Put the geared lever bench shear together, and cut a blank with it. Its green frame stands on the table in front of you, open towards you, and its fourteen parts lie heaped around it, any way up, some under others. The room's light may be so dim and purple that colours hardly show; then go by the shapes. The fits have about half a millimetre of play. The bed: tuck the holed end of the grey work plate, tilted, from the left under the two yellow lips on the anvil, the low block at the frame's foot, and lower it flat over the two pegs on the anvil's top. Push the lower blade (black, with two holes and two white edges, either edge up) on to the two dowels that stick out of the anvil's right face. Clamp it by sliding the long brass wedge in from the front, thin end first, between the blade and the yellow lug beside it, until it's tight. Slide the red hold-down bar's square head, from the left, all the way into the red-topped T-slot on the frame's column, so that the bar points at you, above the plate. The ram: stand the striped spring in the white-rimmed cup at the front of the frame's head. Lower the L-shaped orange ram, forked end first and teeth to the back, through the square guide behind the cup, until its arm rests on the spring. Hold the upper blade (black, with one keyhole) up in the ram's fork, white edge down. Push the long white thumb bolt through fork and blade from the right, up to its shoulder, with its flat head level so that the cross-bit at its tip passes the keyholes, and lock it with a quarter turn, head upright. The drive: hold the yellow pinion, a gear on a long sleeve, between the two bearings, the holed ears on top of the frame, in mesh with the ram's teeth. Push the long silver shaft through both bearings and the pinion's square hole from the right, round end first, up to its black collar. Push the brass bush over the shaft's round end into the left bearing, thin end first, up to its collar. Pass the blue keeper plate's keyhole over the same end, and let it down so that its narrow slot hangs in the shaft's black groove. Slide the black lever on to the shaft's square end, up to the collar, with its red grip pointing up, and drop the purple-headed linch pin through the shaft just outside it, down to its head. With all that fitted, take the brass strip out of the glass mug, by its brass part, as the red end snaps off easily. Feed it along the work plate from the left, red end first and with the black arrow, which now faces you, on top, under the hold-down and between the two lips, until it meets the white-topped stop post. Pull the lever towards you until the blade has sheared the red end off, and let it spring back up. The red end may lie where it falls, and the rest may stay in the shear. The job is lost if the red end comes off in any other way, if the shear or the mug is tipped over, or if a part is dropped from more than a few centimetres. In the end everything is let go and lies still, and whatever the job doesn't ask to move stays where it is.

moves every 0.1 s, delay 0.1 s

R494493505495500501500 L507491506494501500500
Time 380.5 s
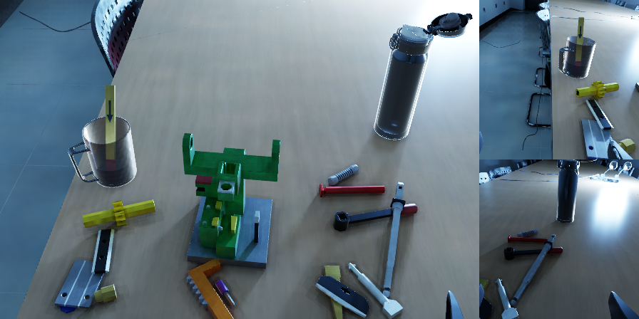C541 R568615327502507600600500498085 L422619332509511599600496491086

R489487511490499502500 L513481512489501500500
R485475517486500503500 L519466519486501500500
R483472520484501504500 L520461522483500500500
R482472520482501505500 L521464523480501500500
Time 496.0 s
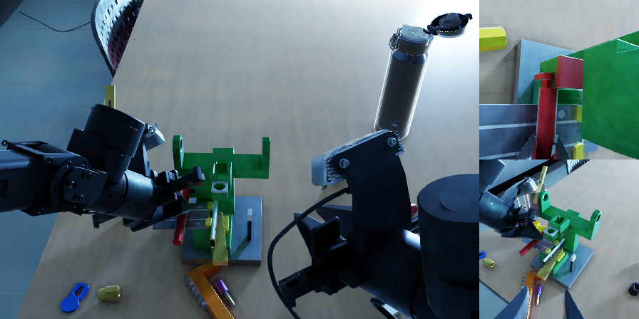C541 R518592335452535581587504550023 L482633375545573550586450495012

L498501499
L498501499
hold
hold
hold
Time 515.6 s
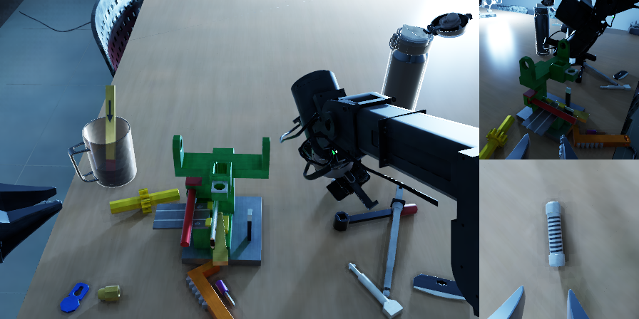C541 R540640400520580556555538426028 L450602351586511551550505414021

R500502499
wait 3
R502502499500495500500
R504502498500491500500
R504499498501488500496
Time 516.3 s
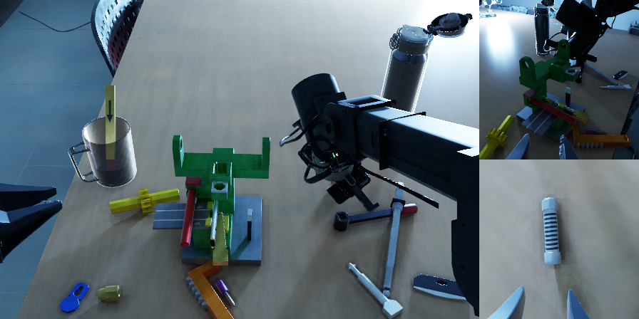C541 R541642399519581555558536427028 L450602351586511551550505414021

R505492502502488500500
R501492503502492501500
R499495502502496501500
R497496501
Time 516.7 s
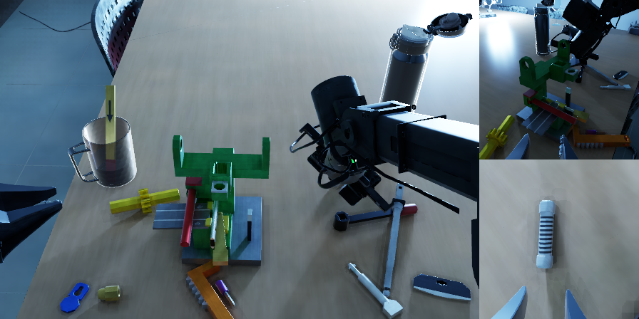C541 R543642399512581557565537433025 L450602351586511551550505414021

R498495501
R498494501
R498495501
R498496501
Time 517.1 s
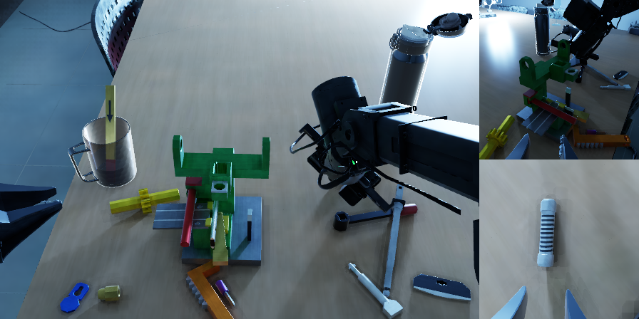C541 R543641399512581557565537434025 L450602351586511551550505414021

R499498501
hold
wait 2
R501507506
R502513511
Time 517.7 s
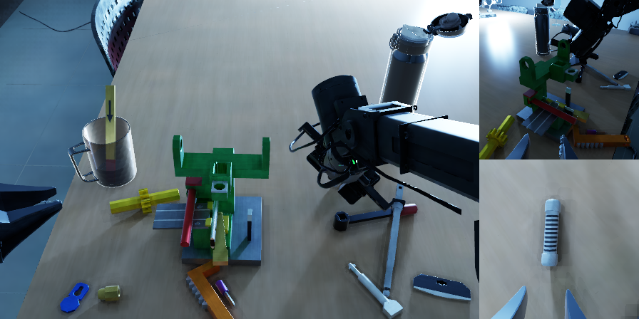C541 R542641399511581558565538435025 L450602351586511551550505414021

R502515511
R502516508
R502512508
R502511509
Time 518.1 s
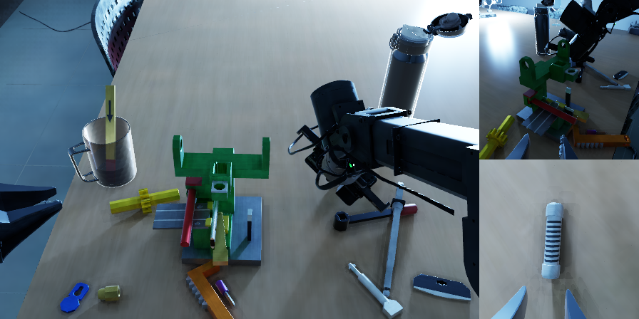C541 R543645403511580559565538435025 L450602351586511551550505414021

R502511507
R502508504
R502508504
R502509505
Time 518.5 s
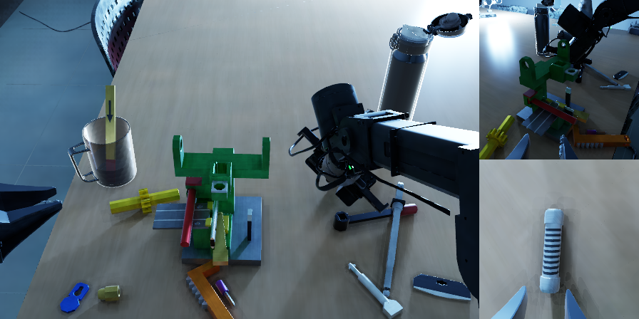C541 R543647404511580559566538435025 L450602351586511551550505414021

R502511506
R502510505
R502507503500500499475
R501505502500500499475
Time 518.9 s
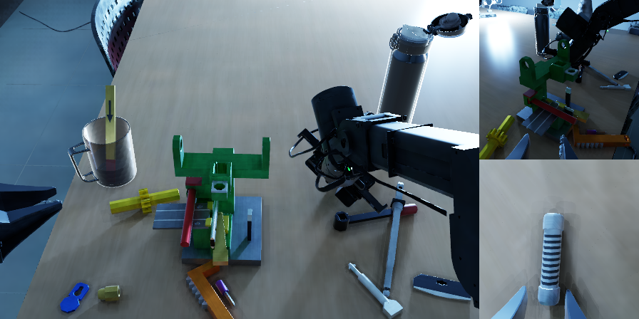C541 R543649406511580559566538435013 L450602351586511551550505414021

R501504501499500499488
R502505500499500500488
R502505500499500500488
R502505500
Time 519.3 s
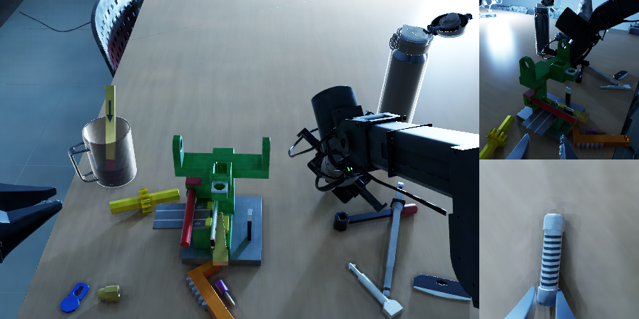C541 R543649407511580559566539436013 L450602351586511551550505414021

R501504500
R501504499
R501504499
R501503499
R500503499
R500503498
R500503498
R500503498
R500491498
R501478498
R496469493498502504490
R490460492498504509490
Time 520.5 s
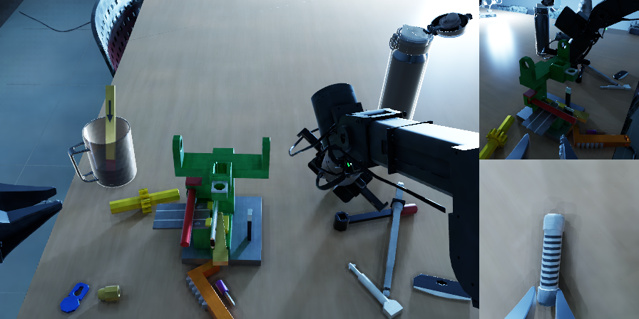C541 R543647405511583555566536434013 L450602351586511551550505414021

R485457488498507515490
R482461483496508518490
R481463478495508520490
R482462476495509520490
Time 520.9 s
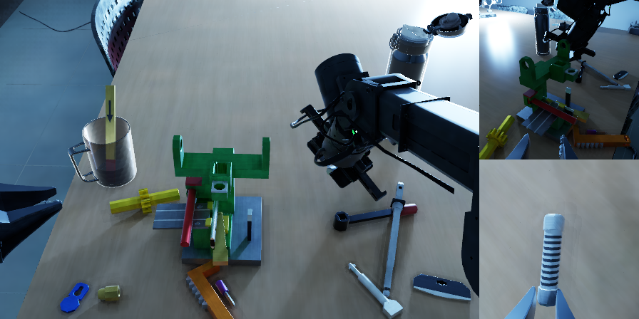C541 R538636399499587549552542426013 L450602351586511551550505414021

R483458475495509520490
R484457475495509520490
R484458474495509520490
R485458474494509520490
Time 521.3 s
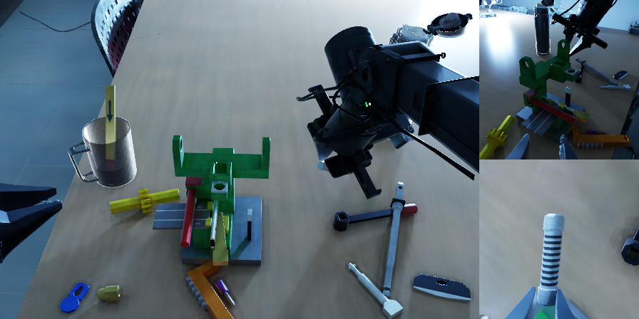C541 R532624389483589542533545417013 L450602351586511551550505414021

R485458474494509520490
R485458474494509520490
R484459474495509520490
R484460475495509521490
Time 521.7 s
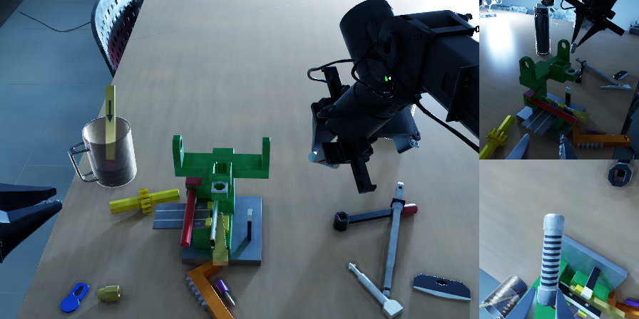C541 R526612380467587537512543411013 L450602351586511551550505414021

R483463476494509521490
R482466477493509520490
R480469479493509520490
R478470480494508520490
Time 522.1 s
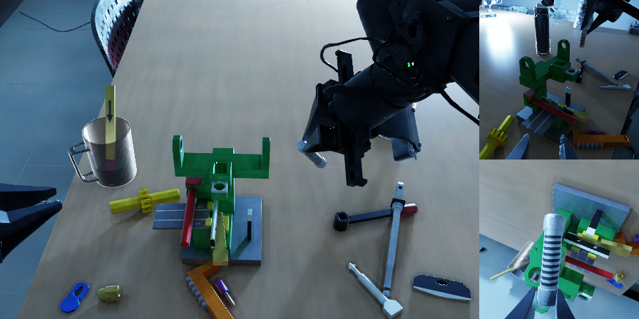C541 R520601371451580534492535407013 L450602351586511551550505414021

R475473484495508521490
R474475487495508521490
R472479491495508521490
R470481494495508521490
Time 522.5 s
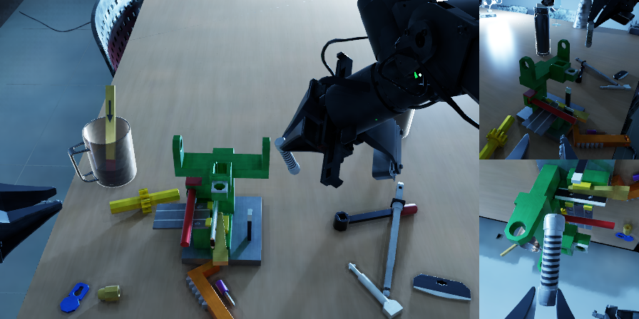C541 R512596366437571533475522406013 L450602351586511551550505414021

R468486498495508521490
R469489500496508520490
R479488501498505514490
R482488503500504512490
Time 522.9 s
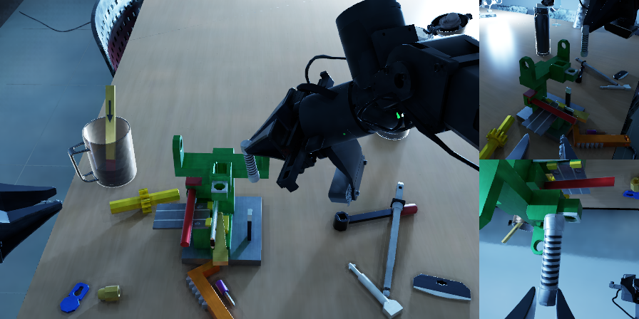C541 R502597366428560534463508407013 L450602351586511551550505414021

R483490504500504511490
R482493503500503510490
R487491502501502508490
R491494502501501506490
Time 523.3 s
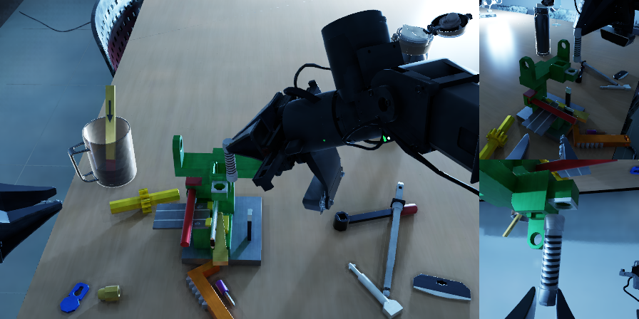C541 R497597367424554537458503409013 L450602351586511551550505414021

R494496501501500504490
R494498500502499503490
R494498500502499503490
R494498500502500504490
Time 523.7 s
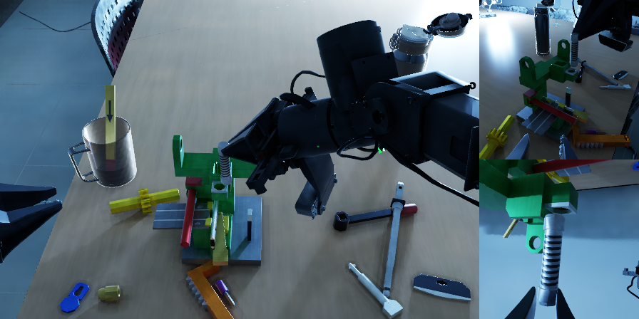C541 R496600367424553537457502410013 L450602351586511551550505414021

R494497500502500504490
R495494500502500503490
R497494499
R498494499
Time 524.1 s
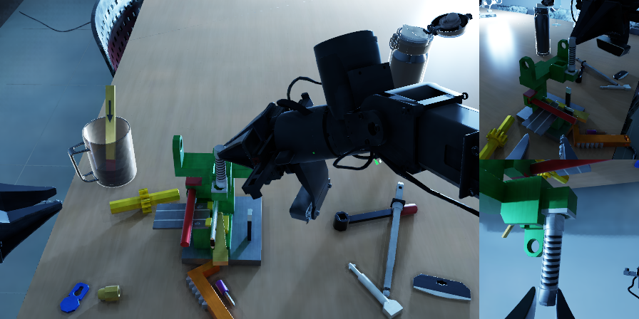C541 R495600368423551538457501410013 L450602351586511551550505414021

R498494499
R498494499
R498494499
R499494500
R500495501
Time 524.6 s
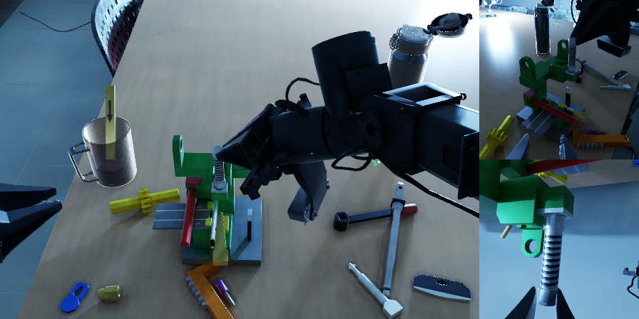C541 R494600367422551537457501410012 L450602351586511551550505414021

R500496501
R500497501
R500498500
hold
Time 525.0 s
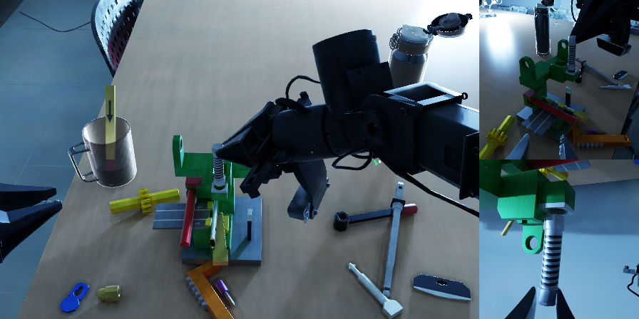C541 R494600367422550538457501410012 L450602351586511551550505414021

hold
hold
hold
R501502500500499501490
R502504499501498501490
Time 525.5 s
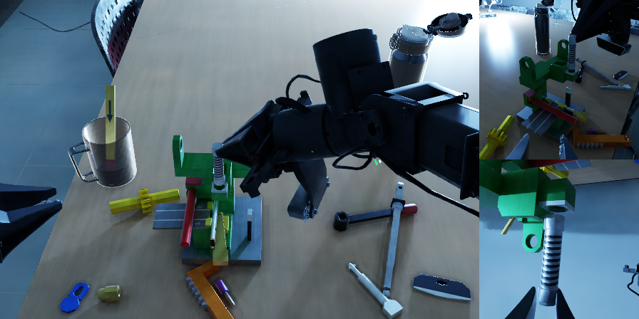C541 R494599367422550538457502410012 L450602351586511551550505414021

R501505499
R500505499
R499504499
R498504498
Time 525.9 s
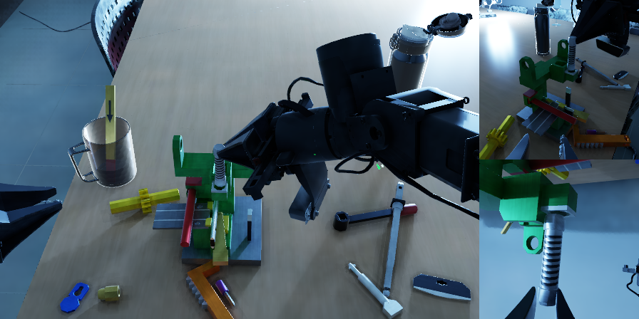C541 R495600368421549538458502409012 L450602351586511551550505414021

R499503497
R500503497
R501503498
R501503500
